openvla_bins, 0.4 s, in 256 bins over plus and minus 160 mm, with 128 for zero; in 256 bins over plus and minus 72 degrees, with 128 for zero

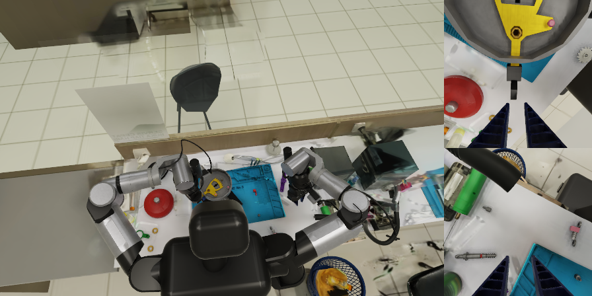R 364 257 1174, 27 75 60, -80 52 -28, 29. L -129 231 1135, 10 51 86, 69 59 -43, 21. Camera 1323, -2 -51 -86

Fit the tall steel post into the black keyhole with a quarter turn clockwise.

128 128 128 128 128 128 74 104 137 118 119 121 88 52
